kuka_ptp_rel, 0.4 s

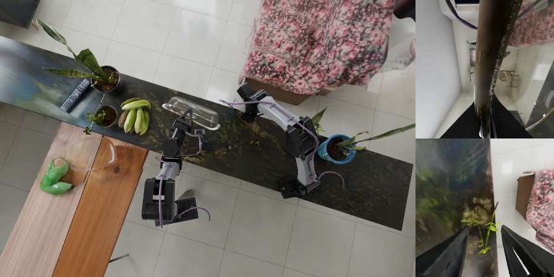R joints 23 132 98 -56 0 -31, 394 -140 14, -1 0 -100, 81 -59 -1, 51. L joints -13 99 30 71 21 88, 410 148 215, 82 -57 4, 3 -4 -100, 7. Camera 145 124 1134, 15 -3 -99, -19 -98 0

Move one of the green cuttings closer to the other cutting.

R: PTP_REL {A1 0.02, A2 0.13, A3 0.06, A4 0.04, A5 -0.03, A6 -0.08}
R: GRIP(30.9)
L: PTP_REL {A1 -0.03, A2 0.08, A3 -0.06, A4 0.14, A5 -0.03, A6 0.00}
L: GRIP(0.0)
